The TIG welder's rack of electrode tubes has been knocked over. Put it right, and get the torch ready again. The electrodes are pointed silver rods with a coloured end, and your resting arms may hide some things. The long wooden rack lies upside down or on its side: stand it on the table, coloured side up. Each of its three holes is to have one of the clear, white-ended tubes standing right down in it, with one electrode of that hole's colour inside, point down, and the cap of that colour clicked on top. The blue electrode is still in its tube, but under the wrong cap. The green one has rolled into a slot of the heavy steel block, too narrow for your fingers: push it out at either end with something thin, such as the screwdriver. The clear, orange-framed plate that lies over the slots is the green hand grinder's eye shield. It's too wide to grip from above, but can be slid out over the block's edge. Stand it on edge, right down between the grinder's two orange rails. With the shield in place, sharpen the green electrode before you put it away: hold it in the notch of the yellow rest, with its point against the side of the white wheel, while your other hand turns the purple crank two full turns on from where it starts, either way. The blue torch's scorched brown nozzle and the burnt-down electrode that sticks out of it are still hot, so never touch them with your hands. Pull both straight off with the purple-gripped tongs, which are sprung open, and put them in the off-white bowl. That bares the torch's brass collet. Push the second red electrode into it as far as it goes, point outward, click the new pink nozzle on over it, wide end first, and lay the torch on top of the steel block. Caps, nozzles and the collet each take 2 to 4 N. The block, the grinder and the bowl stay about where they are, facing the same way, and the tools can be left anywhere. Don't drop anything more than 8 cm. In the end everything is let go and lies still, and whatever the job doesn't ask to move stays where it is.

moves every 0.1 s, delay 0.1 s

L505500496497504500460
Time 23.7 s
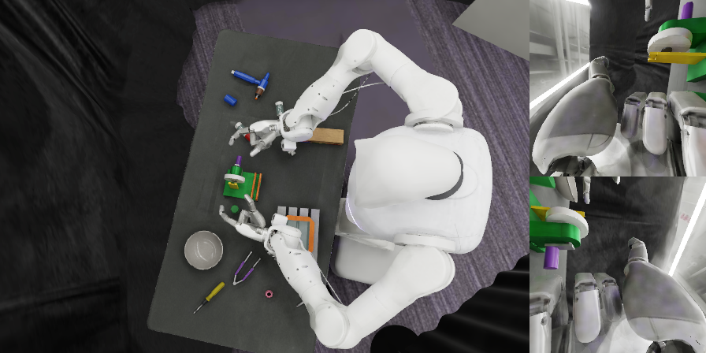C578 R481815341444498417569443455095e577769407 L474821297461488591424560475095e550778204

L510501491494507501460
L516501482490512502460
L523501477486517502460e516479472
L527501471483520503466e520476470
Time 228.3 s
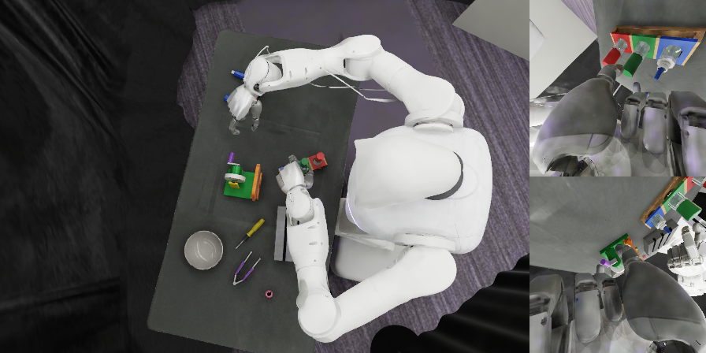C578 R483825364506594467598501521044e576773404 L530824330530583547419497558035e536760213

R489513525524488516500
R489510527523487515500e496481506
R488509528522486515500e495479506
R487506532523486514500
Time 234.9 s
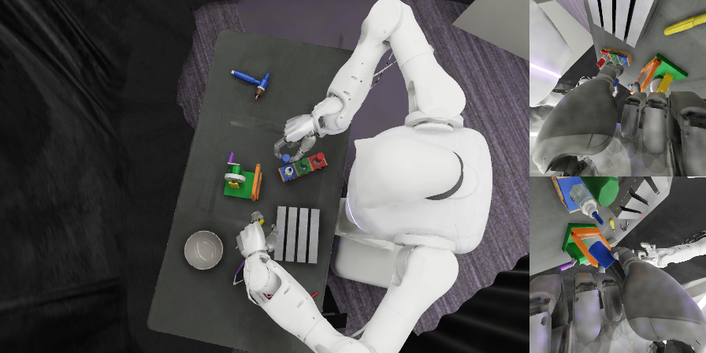C578 R518814331470570435592504461026e590748419 L499811280530583547419497558035e555749189

R508509489493504498490e498516497
R504512495496502499490e501516498
R502513500
R500507500
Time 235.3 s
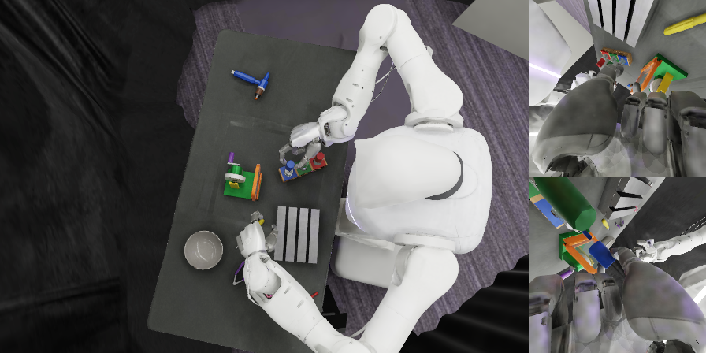C578 R521817327468564431590498456026e589753418 L499811280530583547419497558035e555749189

hold
hold
hold
R501502499500500498490
R502505499500500497490
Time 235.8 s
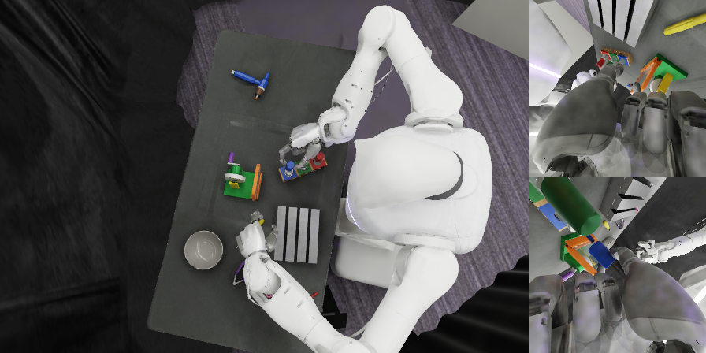C578 R521819327468564430590497456026e588754417 L499811280530583547419497558035e555749189

R502507499
R501507500
R500511500e503510499
R500514500e503514498
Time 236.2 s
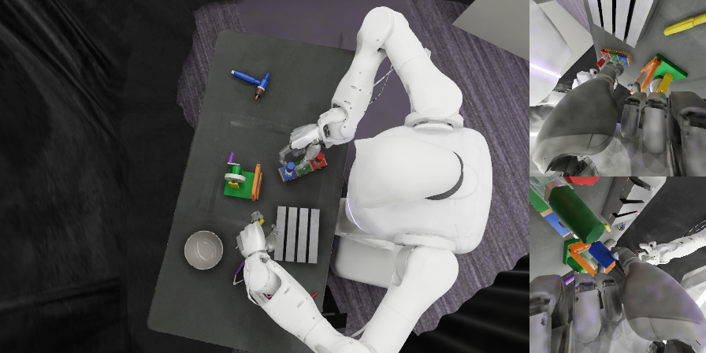C578 R522822327469565430590496456026e588756417 L499811280530583547419497558035e555749189

R501512500
R500508500
R500506500
R501506500
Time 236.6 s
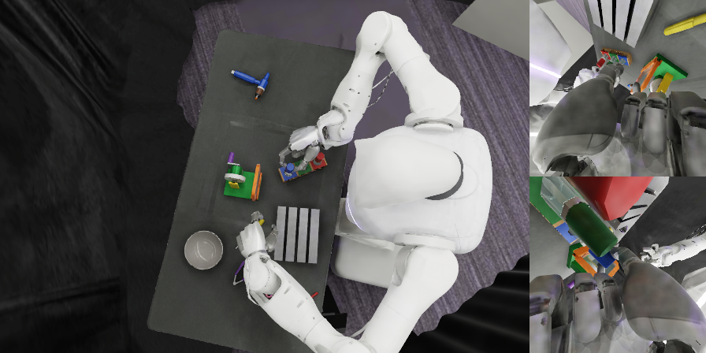C578 R522826327469565430590496456026e588759416 L499811280530583547419497558035e555749189

R500507500e506509499
R500507500e507510499
R501507501
R500506500
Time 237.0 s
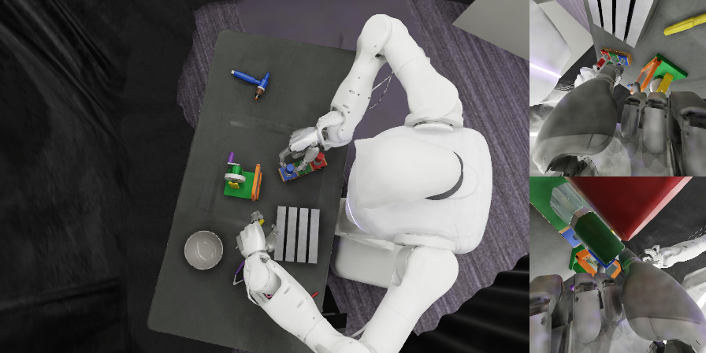C578 R522829327469565430590495456026e589762416 L499811280530583547419497558035e555749189

R500503500
R501502500
R501502501
R501502501
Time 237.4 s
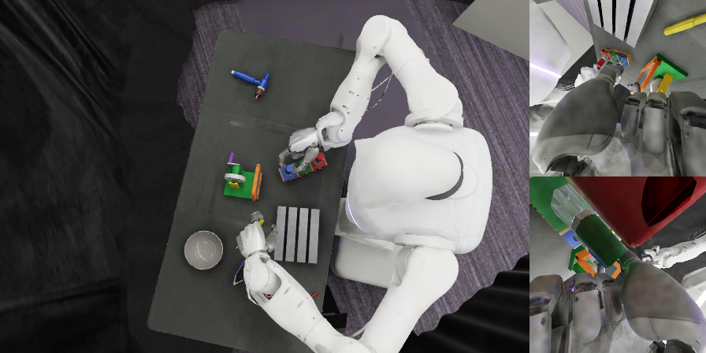C578 R522829327469564430590496457026e589763416 L499811280530583547419497558035e555749189

R501502501
R501502501
R501502501
R501502501
R501502500
R501502500
R501502501
R501502501
R501502501
R501502501
R501502501
R501502500
R501502500500500499516
R500502501500500499516
R500502501500500499507
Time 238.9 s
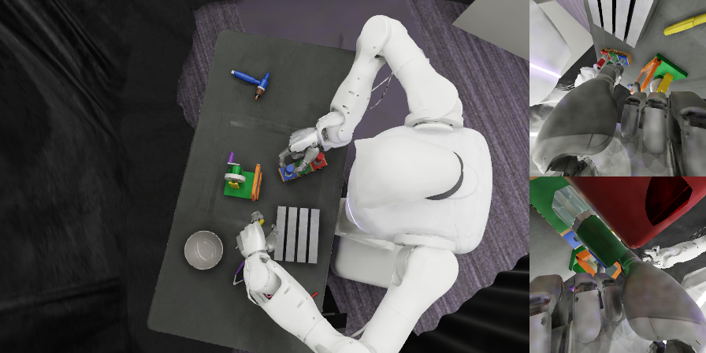C578 R522829327469565430590496456027e589763416 L499811280530583547419497558035e555749189

hold
hold
hold
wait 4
R500491500 L497504494498500502519
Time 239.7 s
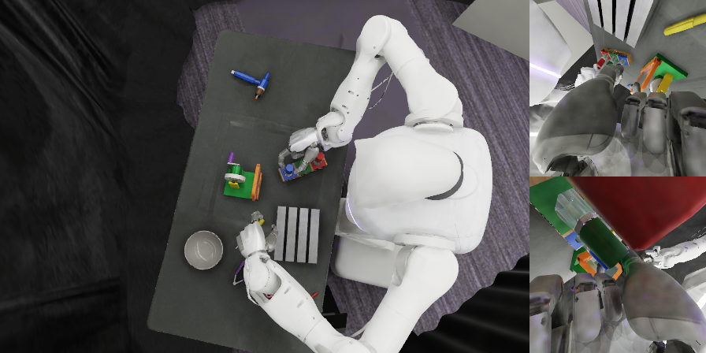C578 R522830327470565430590495457035e590762416 L499811280530583547419497558035e555749189

R500483500 L494508488495500503519
R498478505 L489513478492500505509
R497475509501500500500 L485517469490500507500
R495485524503500499500 L481521461488500509500
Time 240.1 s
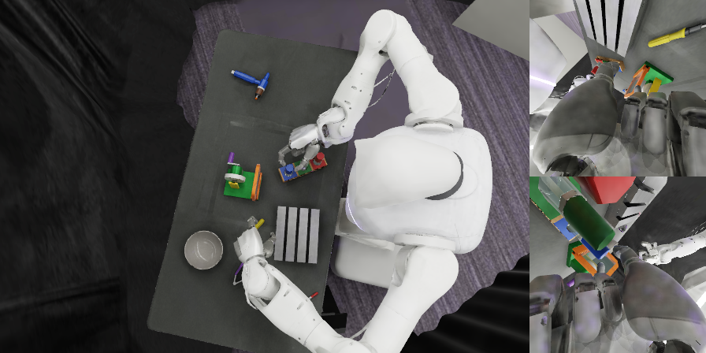C578 R521823328470565430590495457035e593759418 L495816273525589538419497558053e555748188

R492497537504500499500e525488509 L479525457486500511500
R489503548504500498500e526489507 L479525457486500510500
R489507556504500497500 L479524457487500510500
R488507558505500498500 L482522463488501509500
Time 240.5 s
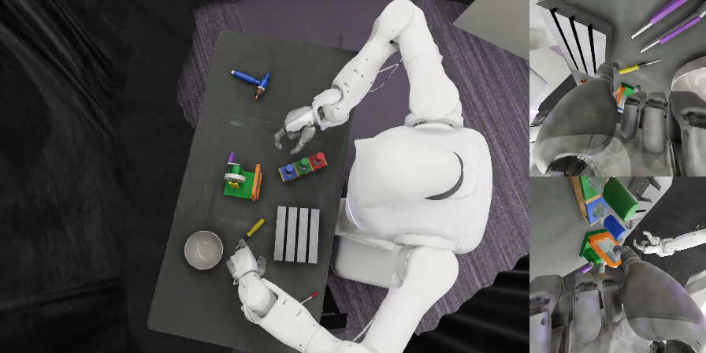C578 R518822346473570434590494457035e602753421 L486826254510598518419497559053e556748188

R488507558505500498500 L485520468489501507500
R488507558505500497500 L489520479493500505500
R488507557505500497500 L494522489496500503500
R488507557505500498500 L498518496
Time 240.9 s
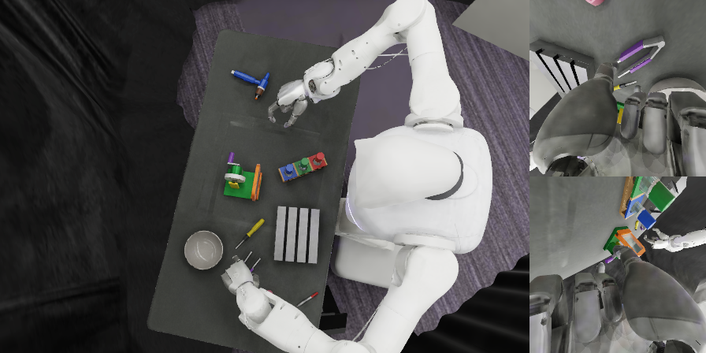C578 R512825372476576439590494457035e607749422 L480836241500600505420497560053e555749188

R488507557505500498500 L500513500
R488507556505499497500 L500507500
R488507555505499497500 L500502501
R488507554505500498500
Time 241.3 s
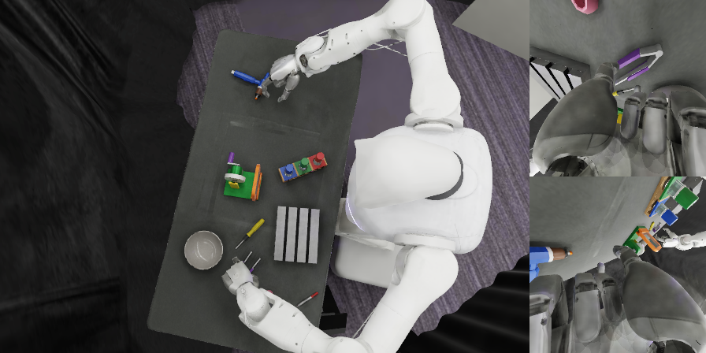C578 R507829397480581446590493457035e604750422 L480840241500600504420498560053e554751189

R488507552505500498500
R490506543504499498500
R491506536503499498500e485515494
R493511524e487517494
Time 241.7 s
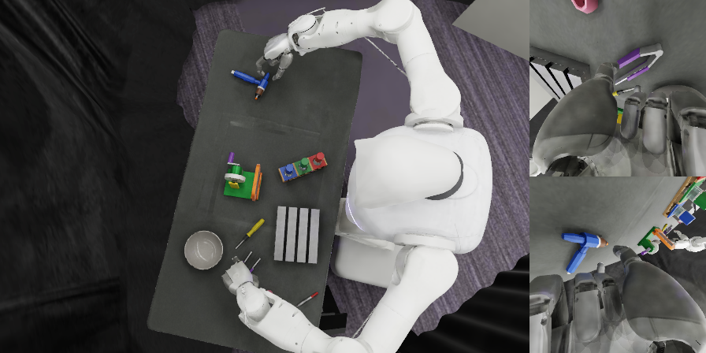C578 R502832419482585451590494456035e598753420 L479840241500600504420498560053e554751190

R497517512501500499500
R498515503
R499513498
R499507498
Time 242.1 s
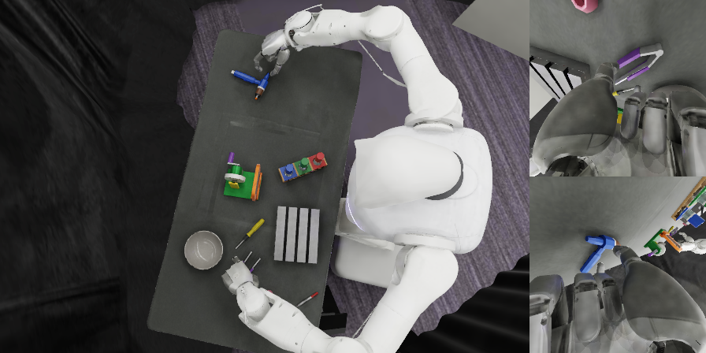C578 R501838424483586453590493456035e593758418 L479840241500600504420497560053e554751190

hold
hold
hold
L500509500
L500518501501500500500
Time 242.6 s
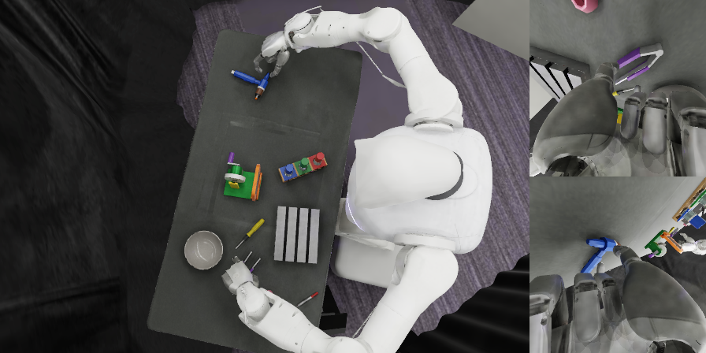C578 R501839424484586452590493456035e592759418 L479841241500600504420497560053e553751190

L500519501
L500518501
L500512501
L500506500
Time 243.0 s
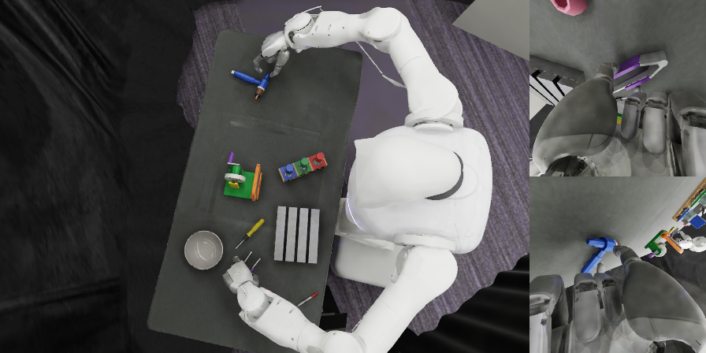C578 R501839424484586453590493456035e592759418 L479848241500600505420497560053e551754192

L500504499
L500503500
L500503500
L500503500
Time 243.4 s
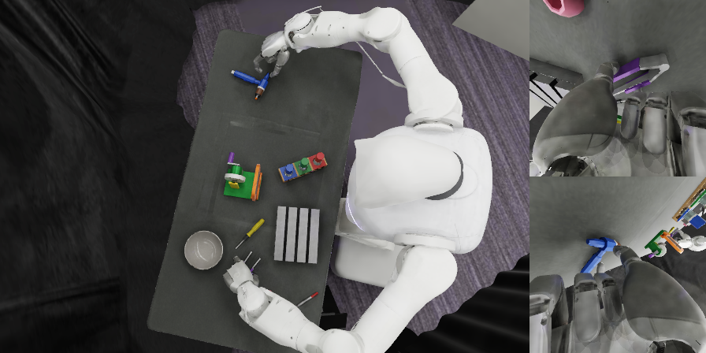C578 R501839424484586453590493456035e592759418 L479850241500600505420497560053e550755193

hold
hold
hold
hold
L500500500500499500486
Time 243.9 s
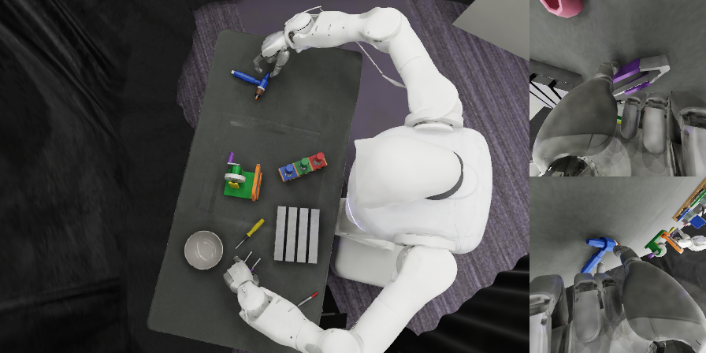C578 R501839424484586453590493456035e592759418 L479851241500600505420497560053e550755193

L500500500500499500486
L500500499500500500495
hold
hold
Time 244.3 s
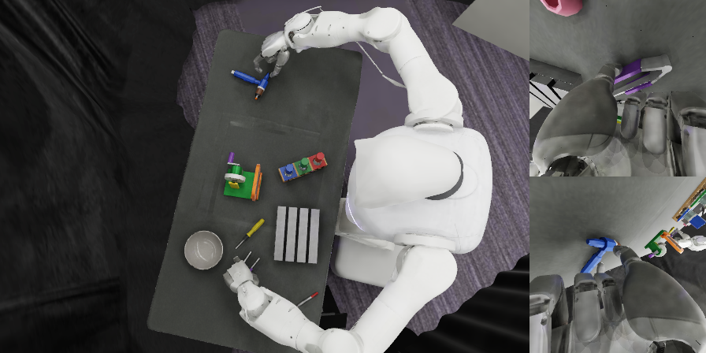C578 R501839424484586453590493456035e592759418 L479851241499600505420497560042e550755193

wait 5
R500507499500499500493
R500514498500499501493
R499520496
R499522496
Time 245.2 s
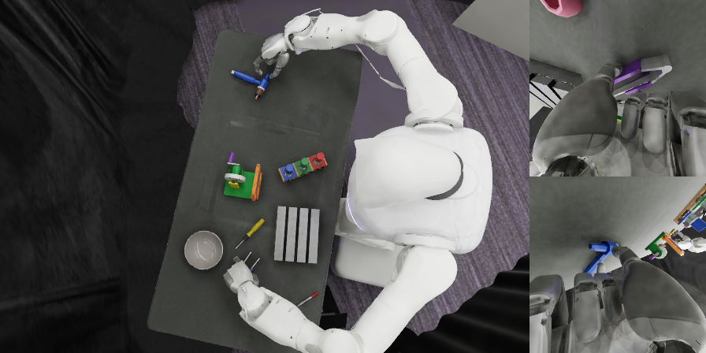C578 R501843423483586453590494457031e590762416 L479851241500600505420497560042e550755193

R499517496
R500512498
R500506499
hold
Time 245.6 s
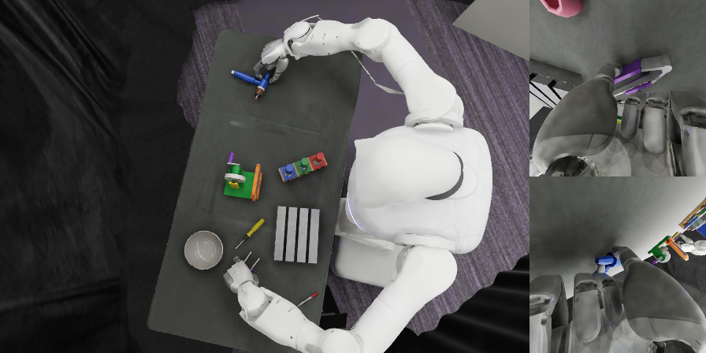C578 R501849422483586452590494457031e587766414 L479851241500600505420497560042e550755193

hold
hold
R500499500500500500471
R500499500500500500471
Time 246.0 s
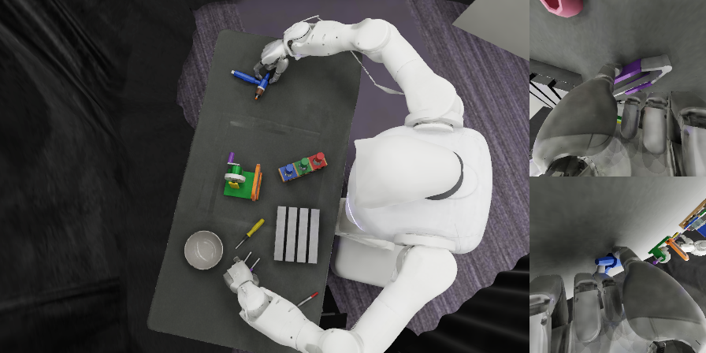C578 R501850422483586452590494457022e587766414 L479851241500600505420497560042e550755193

R500500500500500500490
R500500500500500500490
R500500500500500500490
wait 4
R500491500 L500492500
R500482500 L500484500
R499469492501499500490 L499478503501496497500
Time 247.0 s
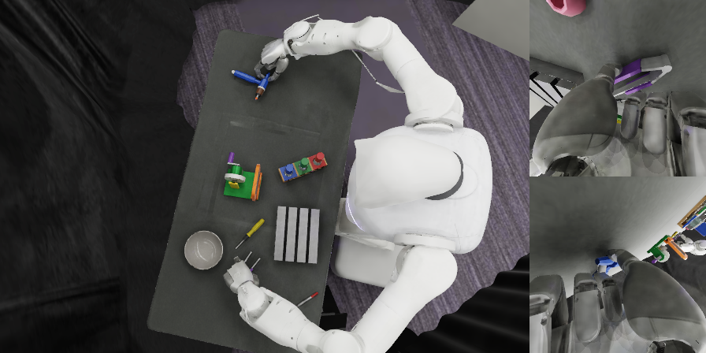C578 R500847422483586452590494457013e589764415 L480849241500600505420497560042e551754192

R498460483502497500490 L500474506502492493500
R498454476503496500490 L500474510504486488500
R497451468503495500490 L500476514506481484500
R497451465503495500490 L500475516506480483500
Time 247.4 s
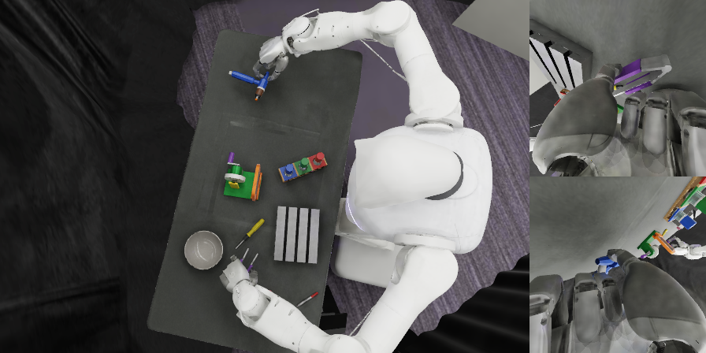C578 R500829412486588454592495462013e597754420 L480838244513599511411507546042e552751191

R497452463503495500490 L500474517506479482500
R496458458504494500490 L501475517506479482500
R495464453505493500490 L501476516506480483500
R494472448505492500490 L500479515505483485500
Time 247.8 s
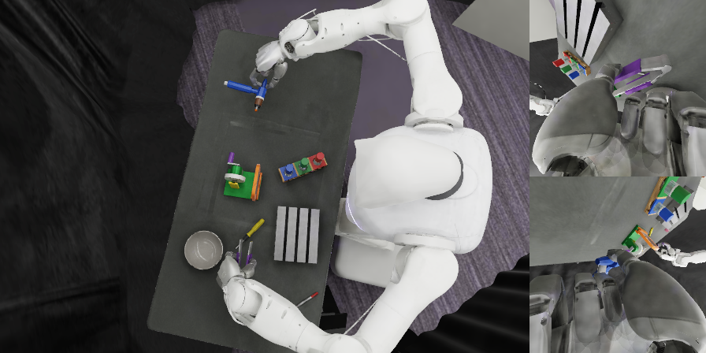C578 R498810394491590458595496470013e601747422 L480828251533590528406530517042e551749192

R493478444505491500490 L500481513505485486500
R493486441505491500490e480510495 L499484516503489491500
R494492440505491500490e475513493 L498487519501494495500
R495499439505491499490 L498491516501498497500
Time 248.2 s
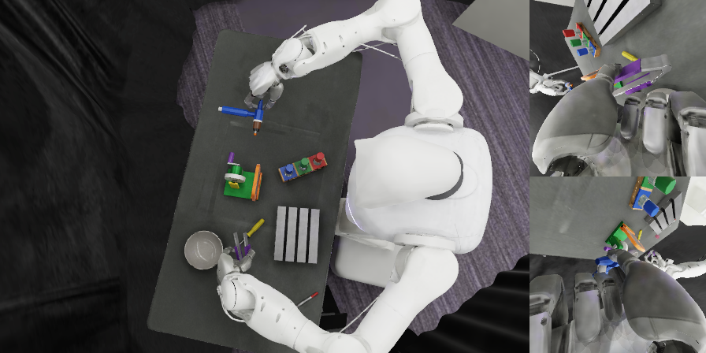C578 R496802372495593463598498481013e596748421 L480821256541582540410544501042e550749193

R493499439505491500490 L498495512
R493499438505491500490 L499498506
R494499438505491499490 L500499502
R494500438505490500490
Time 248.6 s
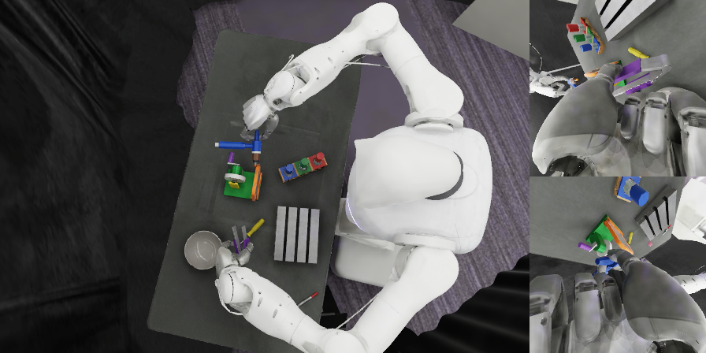C578 R493802346500595470600498494013e582752415 L479818261542581541412547500042e548748195

R494500438505490500490
R494500444505492500490
R495499449504492500490e468509467
R496500458504493500490e475508471
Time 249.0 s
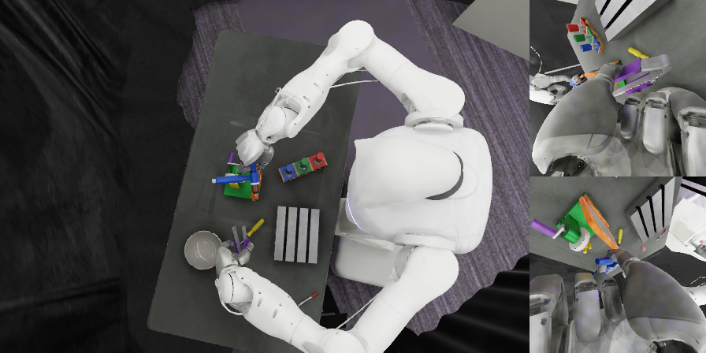C578 R491802318505598479600497509013e564754401 L479818261542581541412547500042e548748195

R497500466503495500490
R498499477502497500490
R499500485
R499500493
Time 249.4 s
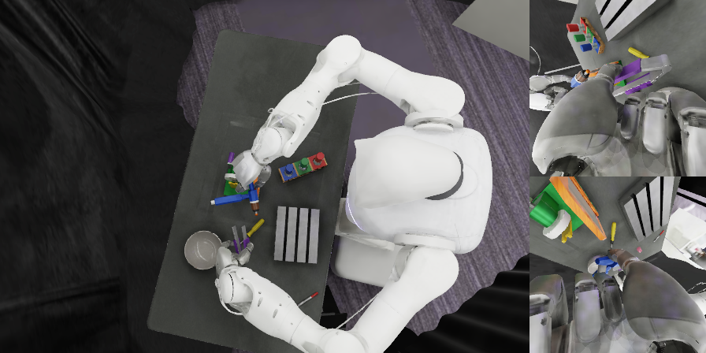C578 R490802305506598483599497515013e556756392 L479818261542581541412547500042e548748195

hold
hold
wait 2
L506500502
L513499504501500500500
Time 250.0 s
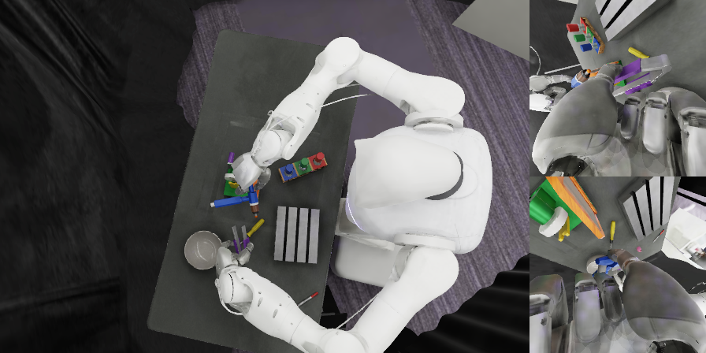C578 R489802304506598483599497516013e555756391 L479818262543581541412547500042e548748194

L517499505
L520499506502500500500
L521499507
L521500507502500501500
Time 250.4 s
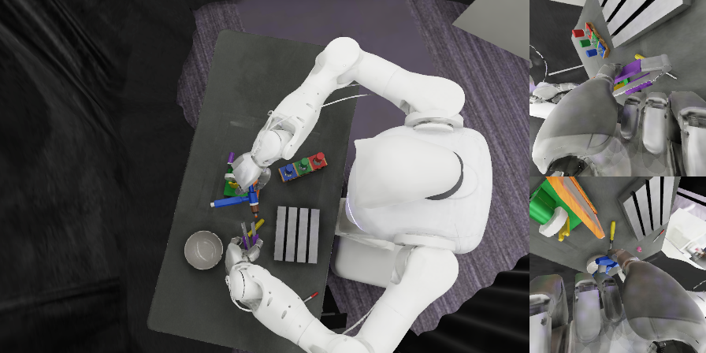C578 R489802304506598483599497516013e555756391 L487818265543580543411546502042e552748191

L515498509
L509497511
L503496511
L499496509
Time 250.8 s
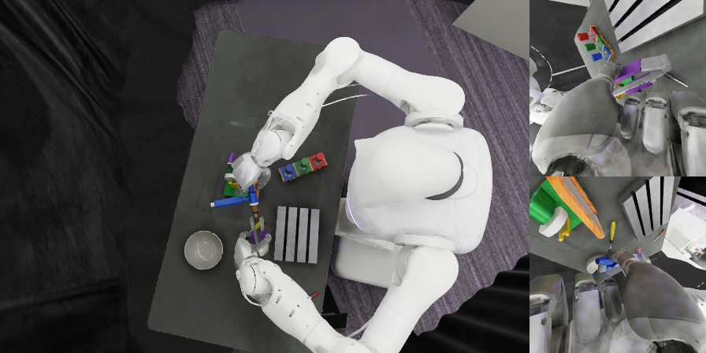C578 R489802304506598483599497516013e555756391 L493817269542579544411546502042e554748189

L499498505
hold
hold
hold
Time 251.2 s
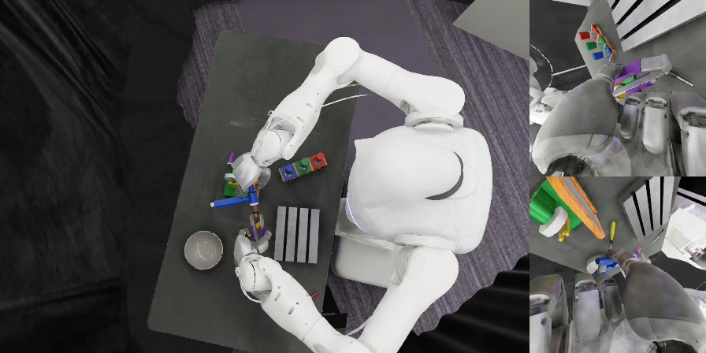C578 R489802304506598483599497516013e555756391 L493816271542579544411546502042e553748190

L500500503
L499499505
L499497507
L499497509
L498496509
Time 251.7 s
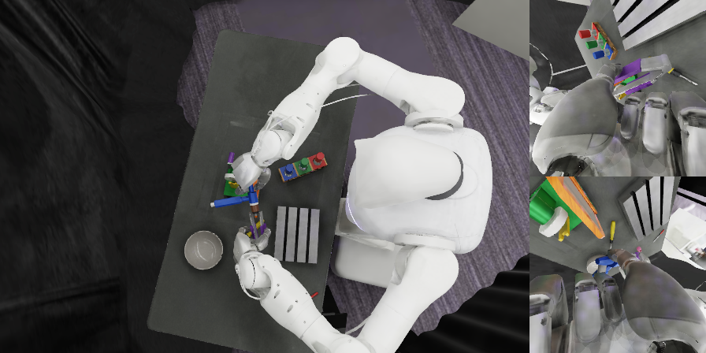C578 R489802304506598483599497516013e555756391 L493815273542579544411546502042e552748191

L498496509
L498497509
L499497508
L499498504
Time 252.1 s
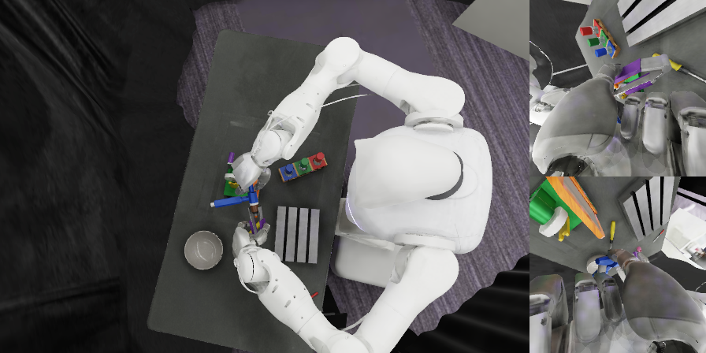C578 R489802304506598483599497516013e555756391 L492814277542579544411546502042e550747192

Le498495501
Le499495501
hold
hold
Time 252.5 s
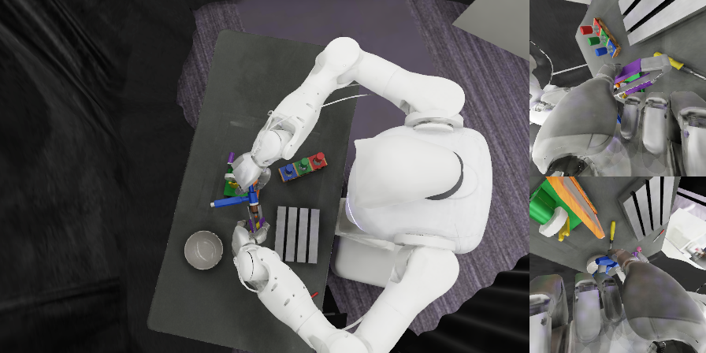C578 R489802304506598483599497516013e555756391 L491813278542579544411546502042e549746193

L501500500500500500460
L501500500500500500460
L500500500500500500466
L500500500500500500466
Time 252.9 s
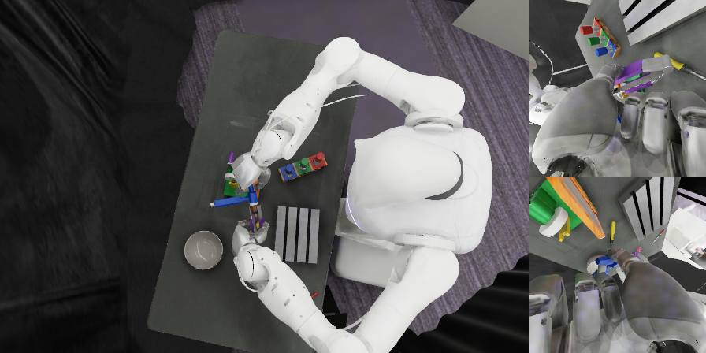C578 R489802304506598483599497515013e555756391 L492813278542579544411546502037e550746193

L500500500500500500466
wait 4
L500500498
L501501496
L501503493
L501504491
L503505488
L504507484
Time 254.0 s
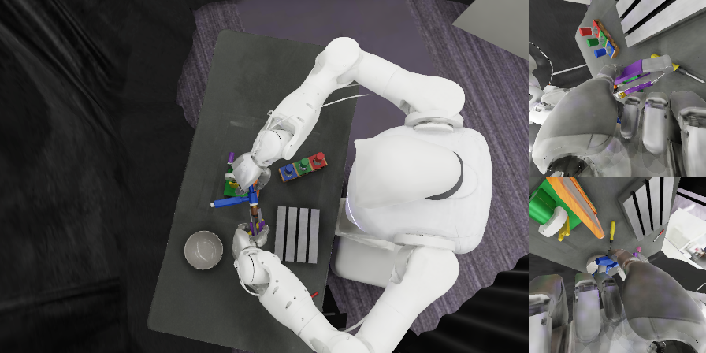C578 R489802304506598483599497516013e555756391 L492814275542579544411545502037e551746192

L503508483
L503507484
L503506486
L503505488
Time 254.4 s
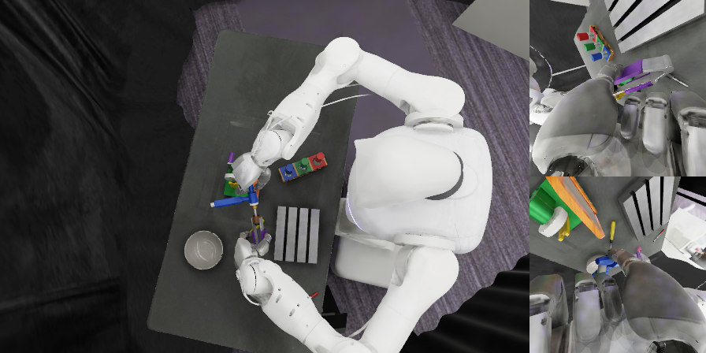C578 R489802304506598483599497516013e555756391 L493817268542579544411545502037e555747189

L502503494
L501501498
hold
hold
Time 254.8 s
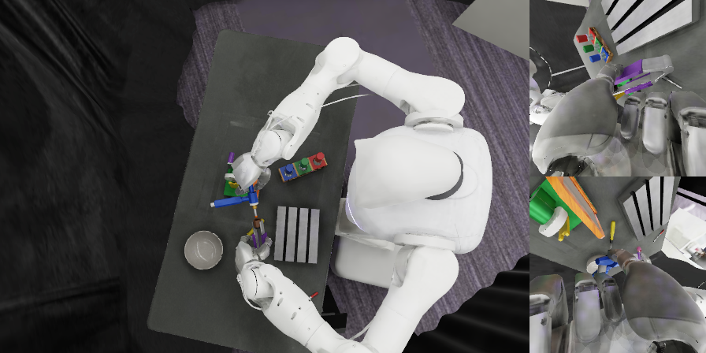C578 R489802304506598483599497516013e555756391 L494818266542579544411545502037e556747188

L501503495
L501505489499501501490
L494504489494504504490
L488502492490506506490
L480500495485509510490
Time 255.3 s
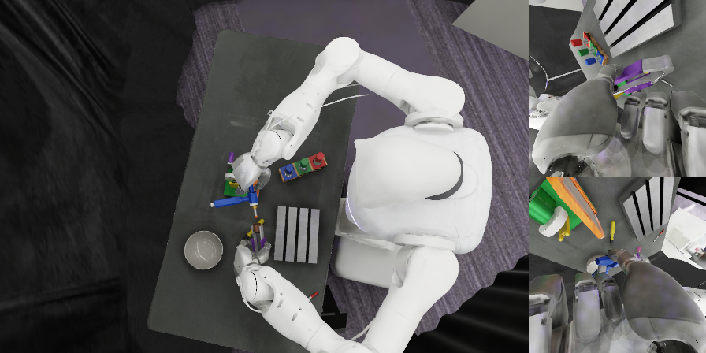C578 R489802304506598483599497516013e555756391 L492820262540584538409542503037e555747188

L474500495481512512490
L472499496479513513490
L471499496478514515490
L470499496478514515490
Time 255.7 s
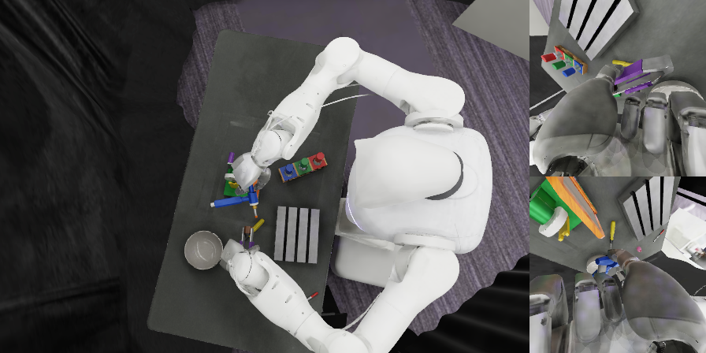C578 R489802304506598483599497516013e555756391 L481820259526596504404526510037e548744195

L470499496478514514490
L470499496477514515490
L470499496477514515490
L470499496478514514490
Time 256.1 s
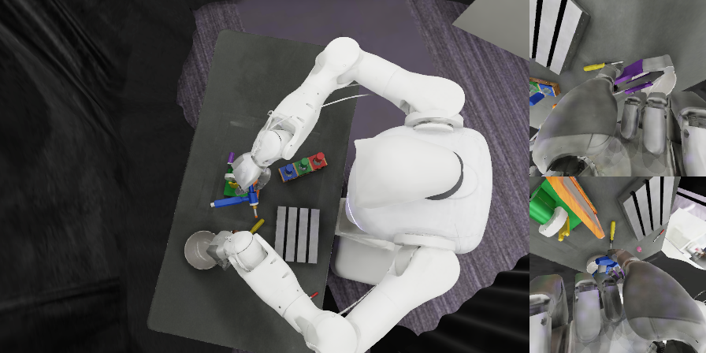C578 R489802304506598483599497516013e555756391 L467819257501594467404510525037e540740205

L471500496478514514490
L470500496478514515490
L470499496478514515490
L471499496478513514490
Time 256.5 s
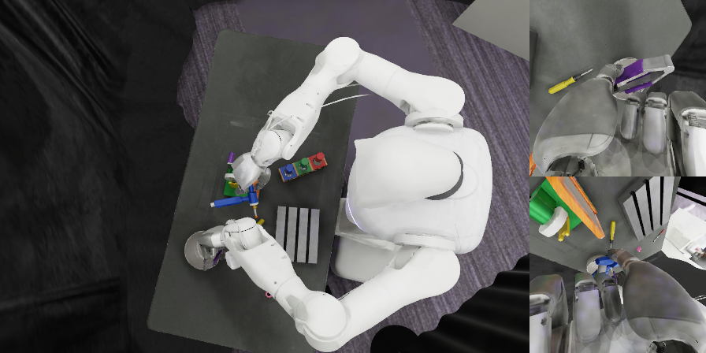C578 R489802304506598483599497516013e555756391 L454819255471575440410500543037e534738215

L472499497479513514490
L476502498482512512490
L480504498485510510490
L486515499490507507490
